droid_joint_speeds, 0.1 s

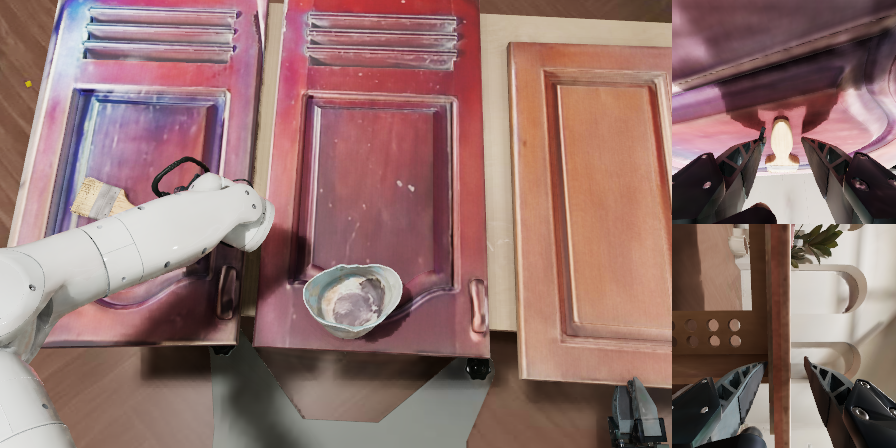R joints -116 -35 51 -62 -35 -6 -76, 265 -427 13, 99 15 1, -1 -1 100, 45. L joints 10 -49 26 -85 26 46 -77, 440 342 42, 11 59 -80, -98 19 0, 43. Camera 176 27 1001, 29 3 -96, 11 -99 0

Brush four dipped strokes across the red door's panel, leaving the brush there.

[-1.18, 0.83, 0.60, -1.15, 0.16, -0.43, 0.15, 0.44, 0.02, 0.00, -0.01, 0.04, -0.01, -0.03, 0.03, 0.49]
